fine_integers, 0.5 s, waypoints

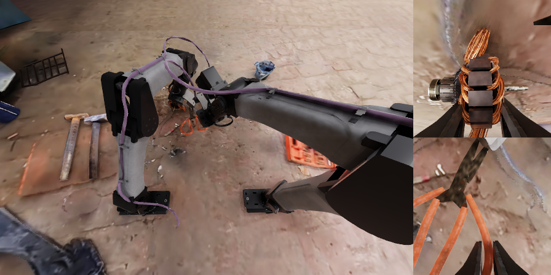R 314 -1 124, 27 29 -92, 51 -85 -13, 10. L 464 152 67, 12 39 -91, -97 25 -2, 32. Camera 57 -2 560, 37 -1 -93, -2 -100 0
31386,-118,12351,-27830,-7272,-5004,1004,46406,15210,6731,-17049,21875,3388,3191

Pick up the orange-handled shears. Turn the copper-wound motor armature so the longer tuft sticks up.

32113,150,12837,-27369,-7396,-5596,0,45612,15495,7830,-16965,21904,4082,5964
